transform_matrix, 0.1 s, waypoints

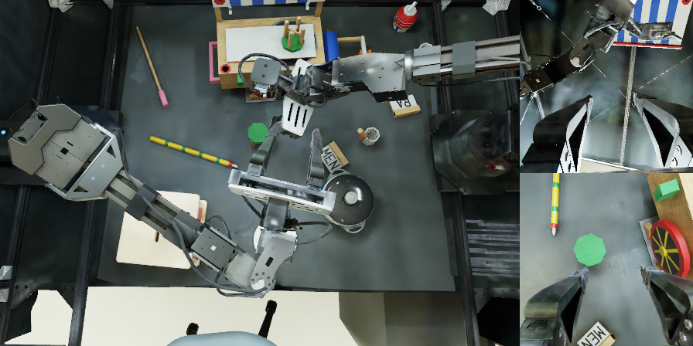R 58 4 116, 8 49 -87, 98 -21 -2, 59. L -63 -20 331, 97 -22 -5, 22 97 -6, 46. Camera -239 26 818, 22 1 -97, 2 -100 -1
right matrix: 0.188 0.979 0.085 0.058 0.850 -0.205 0.486 0.004 0.493 -0.019 -0.870 0.116; gripper: 0.059
left matrix: -0.066 0.222 0.973 -0.063 -0.049 0.973 -0.225 -0.020 -0.997 -0.062 -0.053 0.331; gripper: 0.046

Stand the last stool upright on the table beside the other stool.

right matrix: 0.374 0.903 0.213 0.093 0.783 -0.431 0.448 -0.009 0.497 -0.001 -0.868 0.147; gripper: 0.060
left matrix: -0.063 0.217 0.974 -0.063 -0.047 0.974 -0.220 -0.020 -0.997 -0.060 -0.051 0.330; gripper: 0.047
